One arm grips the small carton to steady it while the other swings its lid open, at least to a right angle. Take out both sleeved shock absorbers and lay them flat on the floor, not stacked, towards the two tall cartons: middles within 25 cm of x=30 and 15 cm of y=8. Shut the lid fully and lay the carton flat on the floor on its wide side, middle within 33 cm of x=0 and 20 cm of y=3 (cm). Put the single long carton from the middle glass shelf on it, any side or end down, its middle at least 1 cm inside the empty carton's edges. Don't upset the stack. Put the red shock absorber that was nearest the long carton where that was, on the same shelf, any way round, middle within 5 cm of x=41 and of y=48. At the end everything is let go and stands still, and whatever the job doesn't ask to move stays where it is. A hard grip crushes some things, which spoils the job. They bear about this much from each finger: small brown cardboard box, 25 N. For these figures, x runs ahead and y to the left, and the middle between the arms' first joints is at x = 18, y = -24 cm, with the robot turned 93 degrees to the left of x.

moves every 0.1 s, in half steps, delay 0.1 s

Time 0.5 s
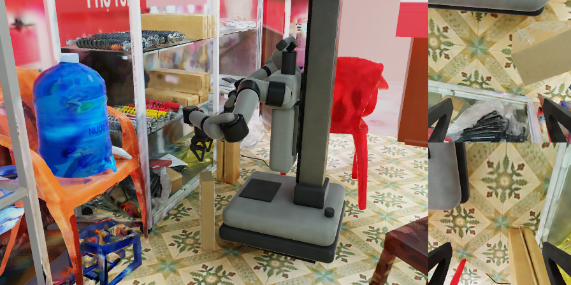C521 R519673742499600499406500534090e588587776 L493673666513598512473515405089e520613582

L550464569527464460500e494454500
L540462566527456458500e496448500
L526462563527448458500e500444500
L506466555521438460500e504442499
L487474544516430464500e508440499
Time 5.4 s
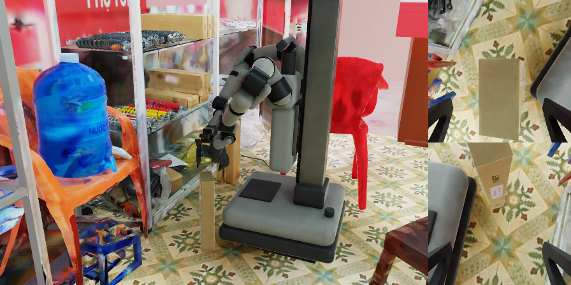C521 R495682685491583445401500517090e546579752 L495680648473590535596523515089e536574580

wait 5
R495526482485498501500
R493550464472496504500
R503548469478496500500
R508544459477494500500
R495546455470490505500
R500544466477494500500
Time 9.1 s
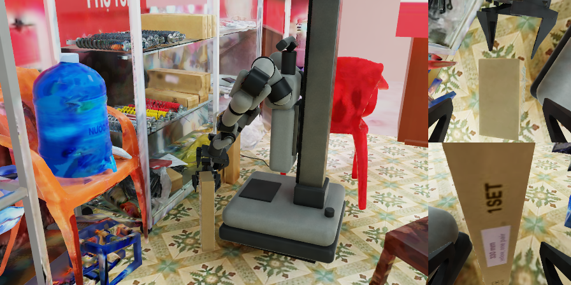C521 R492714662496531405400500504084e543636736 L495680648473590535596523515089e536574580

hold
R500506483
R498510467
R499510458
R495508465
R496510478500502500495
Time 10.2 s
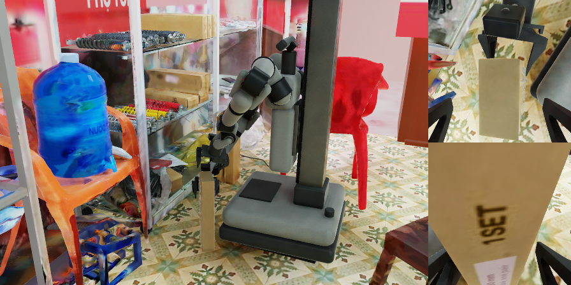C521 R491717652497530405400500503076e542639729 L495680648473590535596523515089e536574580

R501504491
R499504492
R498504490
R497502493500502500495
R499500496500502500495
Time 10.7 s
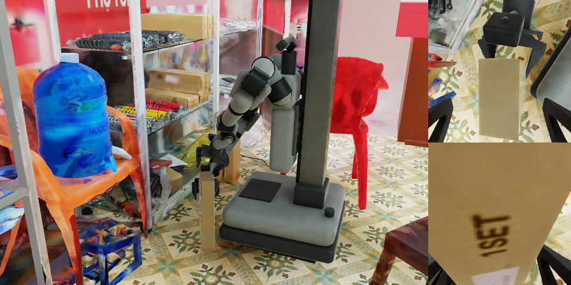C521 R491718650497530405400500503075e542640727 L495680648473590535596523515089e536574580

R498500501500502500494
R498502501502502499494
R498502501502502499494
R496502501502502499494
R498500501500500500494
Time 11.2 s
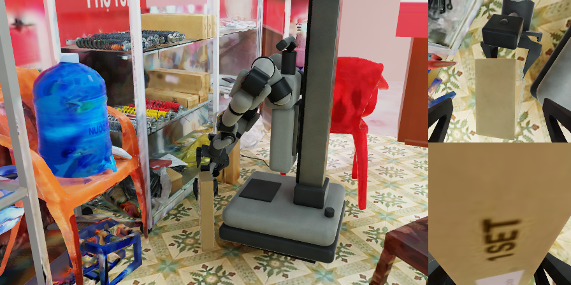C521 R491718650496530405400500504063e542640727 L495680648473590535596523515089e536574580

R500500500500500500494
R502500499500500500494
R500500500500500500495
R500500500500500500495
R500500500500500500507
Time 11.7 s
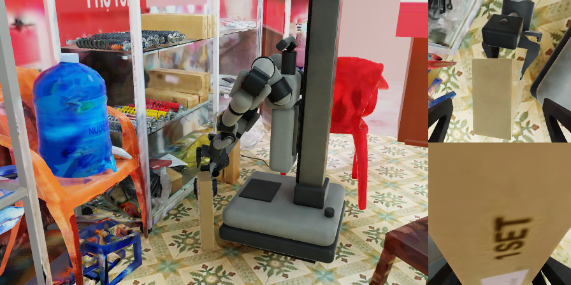C521 R491718650496530405400500504059e542640727 L495680648473590535596523515089e536574580

hold
hold
hold
L490528495
L478556493
L481554496
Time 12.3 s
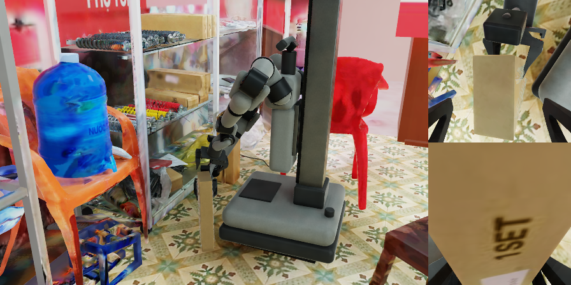C521 R491718650496530405400500504059e542640727 L493684646472590534596524516089e534576580

L498540507
L504534511
L509524507
L518510508
L521502509
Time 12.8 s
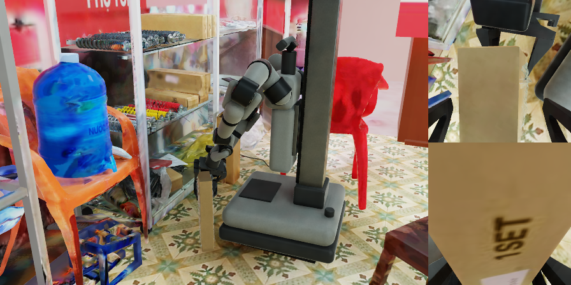C521 R491718650496530405400500504059e542640727 L493693646472590534596523516089e528582582

L528500511
L518498508
L509496507
L510494509
L512492508
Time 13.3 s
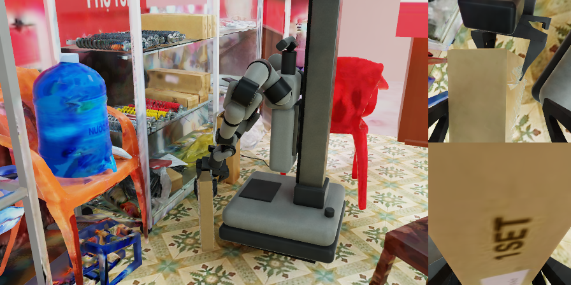C521 R491718650496530405400500504059e542640727 L495693646472590534596524516089e529583581

L512490508
L513488506
L513486506
L514484508
R496502501 L516484507
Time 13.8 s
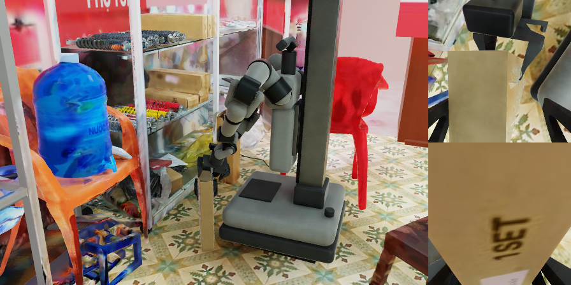C521 R492718650497530405400500503058e542640727 L496690647471589534596524517089e530581581

R496502501 L518484508
L520482507500504496500
R496498501 L524478506502506493500
R496498501 L534474506501508487500
L543474507501508480500
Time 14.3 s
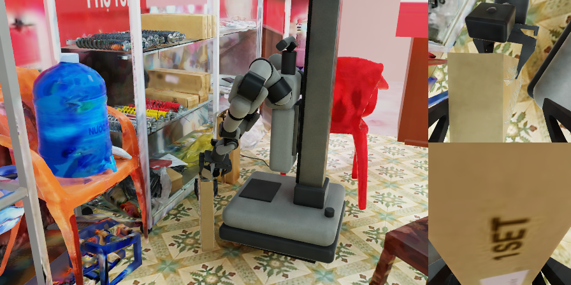C521 R492718650497530405400500503058e542640727 L499685647473590535596523515089e534577580

R496502501 L557480508501510476500
R496500501 L565486507502512471500
R496500501 L551492504501510476500
R496500501 L529492502501508487500
L518496502501506491500
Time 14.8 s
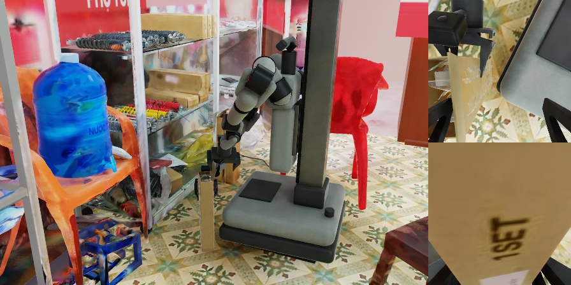C521 R492718650497530405400500503058e542640727 L511682649494593537600503508089e540572579

L517496504502504493500
L485480501497502497478e504486511
L456464498490500497478e502480512
L433456498490500502489
R498500501500500500527 L427462505481498505490
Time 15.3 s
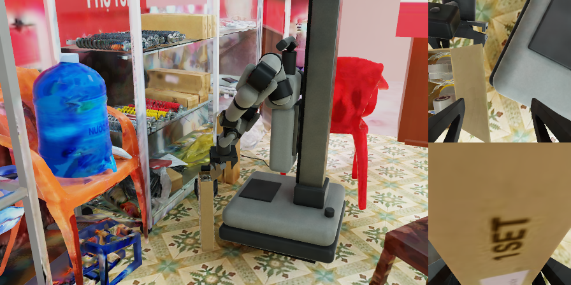C521 R492718650497530405400500503058e542640727 L508678647499594533600498508065e540570581

R498500501500500500527 L447486495466492496490
R503496529494500500518 L452494497463492493482
R507494553489498500500 L449492502469494497489
R507500557491498499500 L468496501478496498493
R513508546 L482514503489500498482e464506529
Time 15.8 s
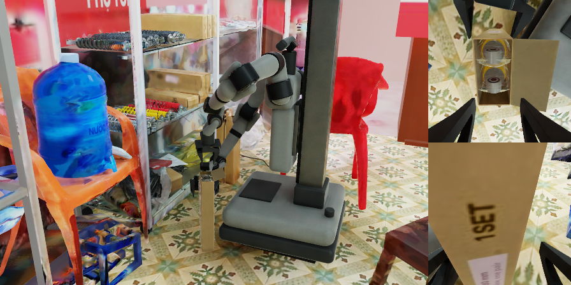C521 R490716655495526404400499504084e542640728 L494674645500600507599499515044e527572587

R511500528494498500500 L493528503495500498482e472510522
R509496522494498500500 L494530502496500500491
R506498517 L493522509
R509498514496496500500 L498522505
R508498514 L498518501498500501500
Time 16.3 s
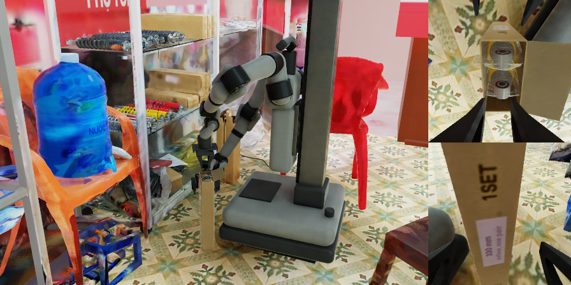C521 R491717663495523403400500505084e543641730 L492680645500600502599499516025e520575591

R508500510 L497514503
R508500505 L498512505
R509500507496498500500 L496510501499498498500
R507498508 L495510504
R509502507 L497510503
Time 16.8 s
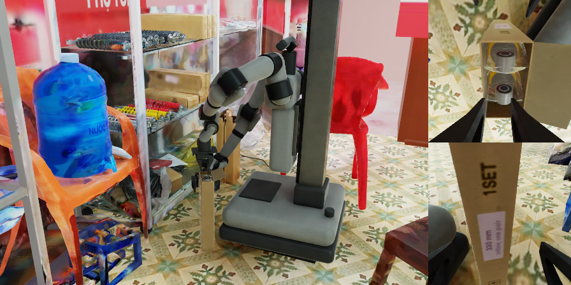C521 R491716665495521402400500505084e544641731 L492683645501600500599499516025e518577592

R508500503 L501508502
R507500502 L499504503
R507500502
R507500502
R505500502
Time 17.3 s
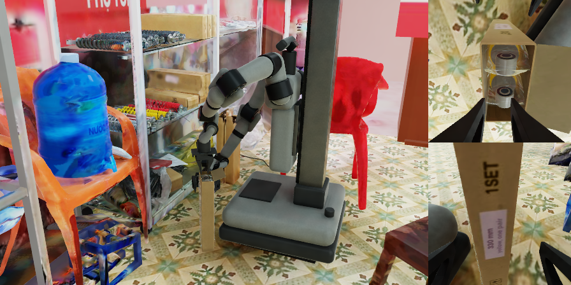C521 R491716666496521402400500504084e544642731 L492684645501600500599499516025e517578593

hold
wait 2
R500498496
hold
L503500501
L508502503
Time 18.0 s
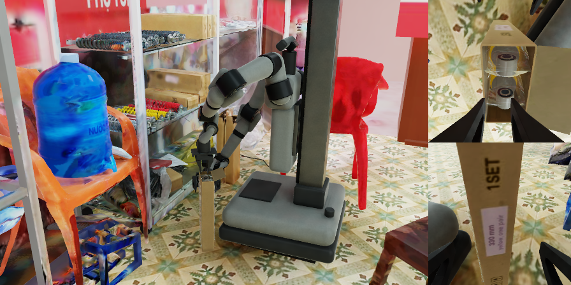C521 R491717667496521402400500505084e544642731 L491684645501600500599499516025e517578593

L508502503498502501500
L510502503
L513502506
L513502501
L510506498
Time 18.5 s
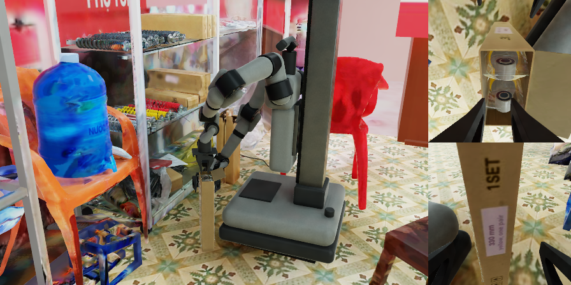C521 R491717667496521402400500505084e544642731 L492684646499600500599501516025e517578593

L507508497
L506510498
L504510499
L503512497
L500510496
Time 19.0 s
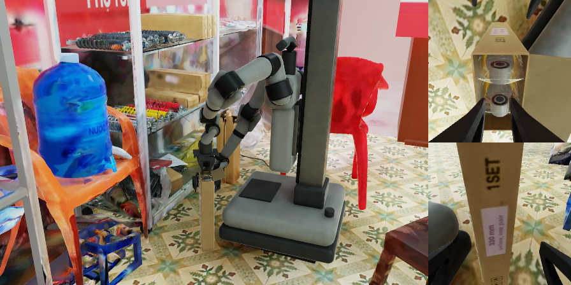C521 R491717667496521402400500505084e544642731 L493686647500600500599500516025e516580594

L501510497
L499510498
L502512499
L500512500
L502512499
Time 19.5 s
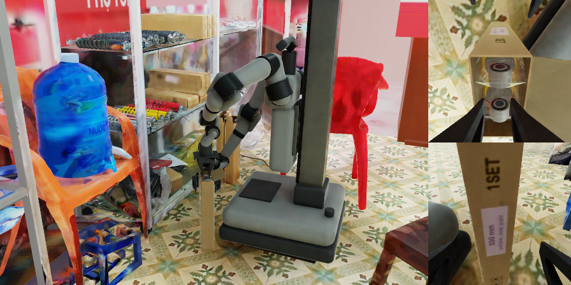C521 R491717667496521402400500505084e544642731 L493689647500600500599500516025e515581594

L501510497
L499510498500502500506
L498510501500502500506
L500512500
L503510501
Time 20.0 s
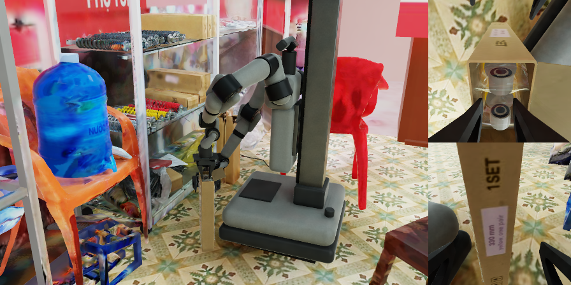C521 R491717667496521402400500505084e544642731 L493691647500600500599499516029e514583595

L499506503
L498504507
L498504507
L497502508
L498500507
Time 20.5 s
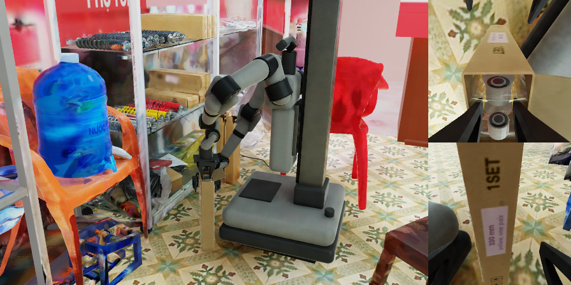C521 R491717667496521402400500505084e544642731 L493692649500600501599499515030e513584596

L500500506
L500502506
L500502506
L500500504
L500504504
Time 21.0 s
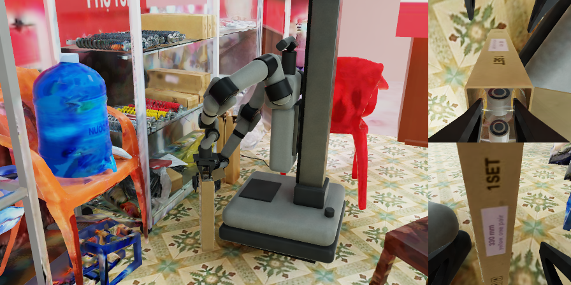C521 R491717667496521402400500505084e544642731 L493692651500600501599499515030e511586597

L499506503
L500508504
L500504500
L501502497498500501470
L502500495498500501470
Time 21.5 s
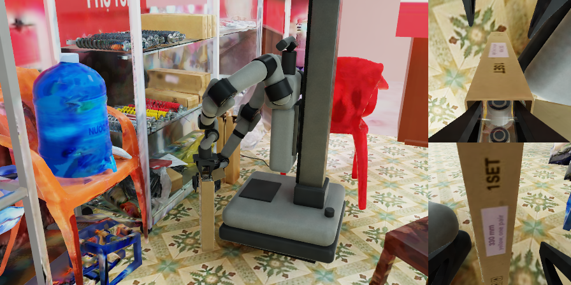C521 R491717667496521402400500505084e544642731 L492694653500600501599499515028e510587598

L500500496498500501475
L500500494497500499475
L500500496497500499475
L500500496
L500500496
L500500496
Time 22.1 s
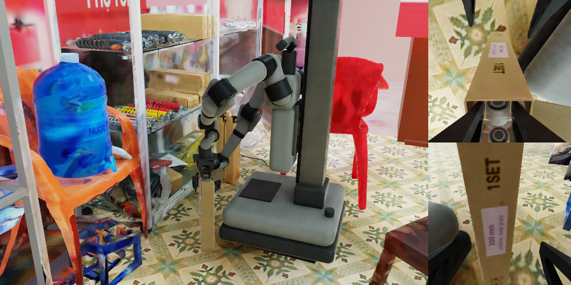C521 R491717667496521402400500505084e544642731 L492694653500600501599500515026e510587598

hold
L501484497
L501470497
L502444499
L498424505
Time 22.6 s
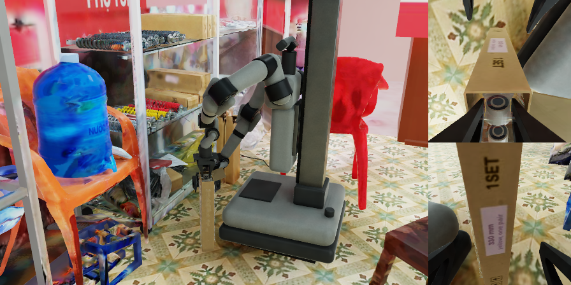C521 R491717667496521402400500505084e544641732 L493691652501600499599499515026e511585598

L496438506
R505460519500504500500 L494442507
R510418537500508500500 L494434507
R504398561504510500500 L493418509
R493402578509514501500 L490418508
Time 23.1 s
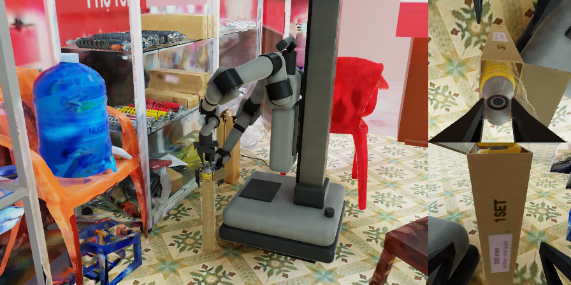C521 R495705667495518402400500505084e547634742 L494677651502600498599498515026e516576595

R502402568506512500500 L493420509
R508398555504512499500 L493420509
R505398552504512500500 L491418510504500505490
R503396552504512500500 L490418508504500505490
R503396548504512500500 L491418510504502505490
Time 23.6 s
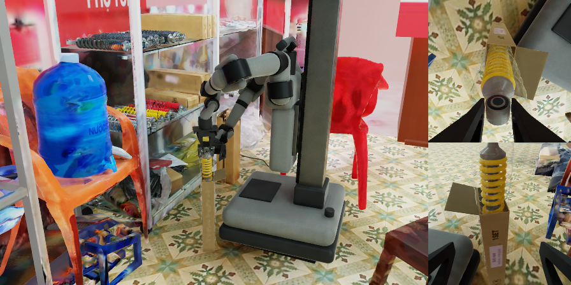C521 R496680680486521403401500514084e553610761 L494660651503600498599497516026e523567593

R504394544504514500500 L490418508502502506490
R505392536504514500500 L493420509
R505392535504512499500 L492420507502502506490e542458503
R504390528504512499500 L490420508504502505490e545456504
R506390526504512500500 L488416509504502505490
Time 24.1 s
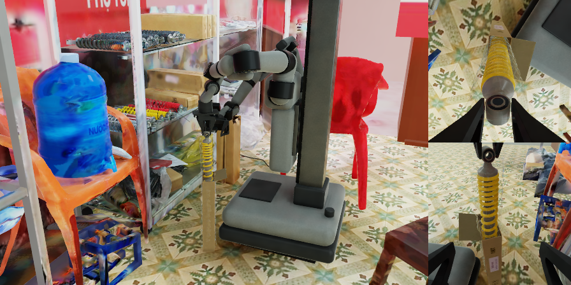C521 R498653688478522405403500523084e565586767 L494643651504600498599497516026e531559592

R510388520504512500500 L489418511503502507490
R508388521504512499500 L490418508502502506490
R507386519504512499500 L491420505
R507388519504512500500 L489418504502502506490e543470507
R504430511503506501500 L491418504501502508490e545468511
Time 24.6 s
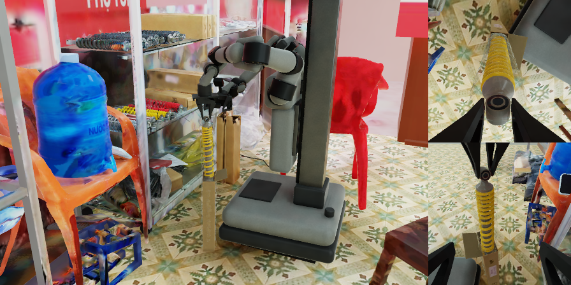C521 R500626692469525408405501532084e582567766 L494626651504600499599496516026e539553592

R500474506 L490416508501502508490
L490414512503504507490
L490416508502504506490
L492418507501504508490
L492418507501504508490
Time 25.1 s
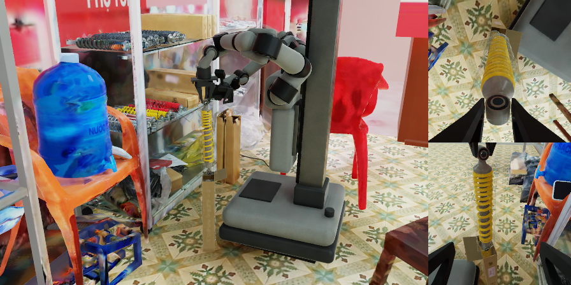C521 R501619693467526409406499534084e588562764 L493608651504600499598496518026e546547595

L498436535500504506490
L501452559500504504490e494468545
L506464571500506504490e485468551
L509464569501504504490
L504462567500504506490
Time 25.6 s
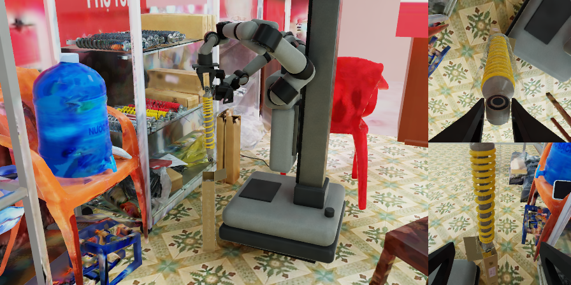C521 R501620693467526409406500534084e588562764 L495598661504600499598496517026e547541603

L501464564500504506490
L503478542e509478541
L505482536e519480538
L500476534502502506490
L495470538501504508490
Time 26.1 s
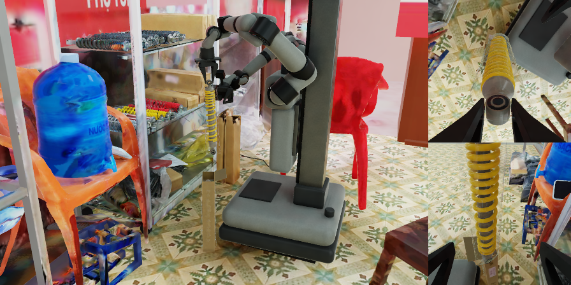C521 R501620693468526409406500534084e588562764 L496593671504600498598496518026e546537612

L500476532502504506490
L503482525e523486526
L502484523e529486525
L499482520500504506490
L496480519501506508490
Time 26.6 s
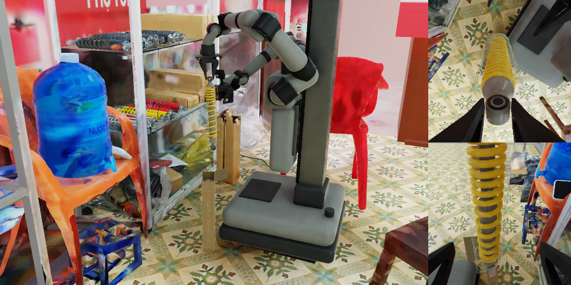C521 R501620693468526409406500534084e588562764 L497591676504600498598496518026e547534618

L498484516502504506490
L498484516504504505490
L499484520501504504490e523490521
L497486514e528490522
L497486510500504506490
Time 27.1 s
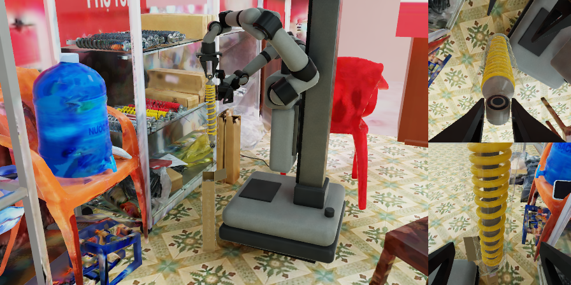C521 R501620693468526409406500534084e588562764 L496590679503600498598497518026e549533621

L499486509504504505490
L497488508504504505490
L496488506504504505490
L496488506502504506490
L498490505
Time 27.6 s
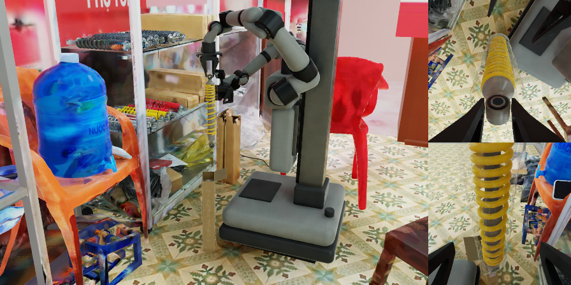C521 R501620693468526409406500534084e588562764 L496589679502600498599498517026e551533623

L500494504
hold
hold
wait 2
R493508475500500500492
R487512456500500500492
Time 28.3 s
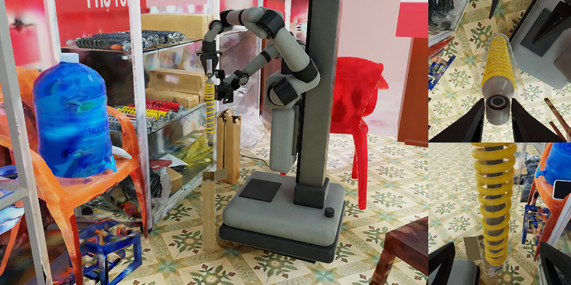C521 R501620692467526409406500534083e587563764 L496588680501600499599500516026e551532622

R486514447500500500495
R488510457
R491508465501500502491
R491506471501500502491
R493504477501498502495
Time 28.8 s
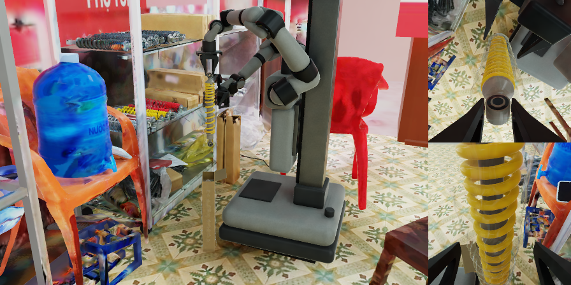C521 R497623683467526409406501535069e579564764 L496588680501600499599500516026e551532622

R495504481
R495504487
R495502491
R495502491501500502492
R495502491501500502492
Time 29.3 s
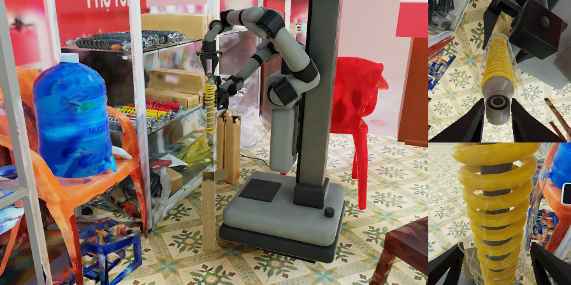C521 R497623679468525409406501533065e575565764 L496588680501600499599500516026e551532623

R494502490
R493502492
R495502498503502503460
R494502502503502503460
R499500503501500502460
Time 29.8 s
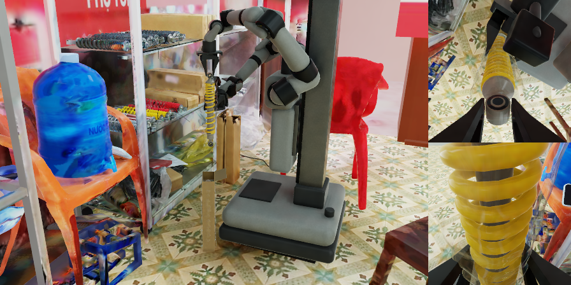C521 R496624677468525409406501534045e573566763 L496588680501600499599499516026e551532623

R499500503501500502460
R499500503501500502460
hold
hold
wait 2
L499500498500500500523
